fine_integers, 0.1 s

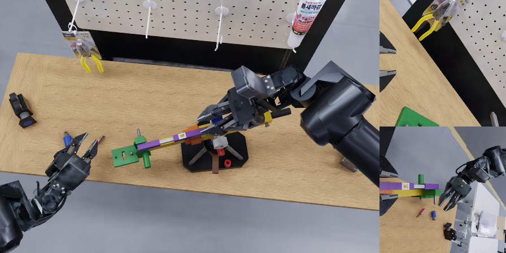R 444 -12 386, -28 78 -55, 94 33 -1, 23. L 413 281 259, 88 -18 -43, -39 -80 -46, 23. Camera 136 -7 1164, 36 4 -93, 11 -99 0
44379,-1156,38582,-13027,-18252,-6830,2324,41332,28065,25937,-23517,9010,-15687,2313

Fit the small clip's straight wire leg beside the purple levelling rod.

44379,-1156,38582,-13027,-18252,-6830,2373,41602,28850,23158,-25146,9194,-14777,2387
